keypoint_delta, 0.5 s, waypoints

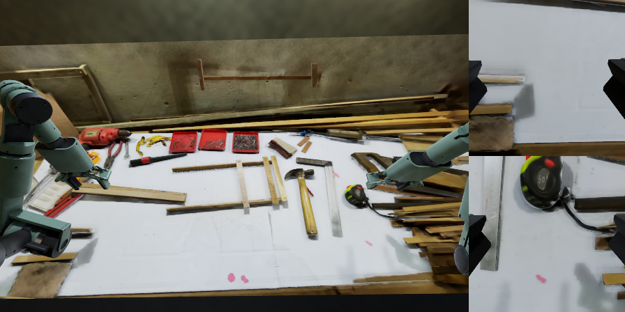R 457 591 391, -1 97 24, 100 2 -4, 75. L -447 581 390, 0 100 -1, 100 0 2, 75. Base. Head 0 48. Camera 750, -1 75 66, 100 1 0

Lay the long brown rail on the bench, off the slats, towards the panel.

R500500500 L500500500500500500500500500 B517483500
